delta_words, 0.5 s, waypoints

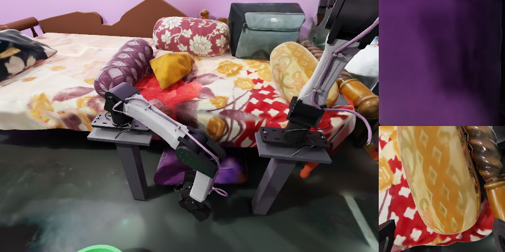R 467 138 679, 19 86 48, 93 -1 -36, 88. L 31 772 546, 16 36 92, -10 93 -35, 67. Camera 875, 1 65 76, 100 -2 0

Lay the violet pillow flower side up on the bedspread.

R right 0 tipaway 0 open 1 L right 19 up 7 near 3 tipaway 1 cw 2 tipright 1 close 41
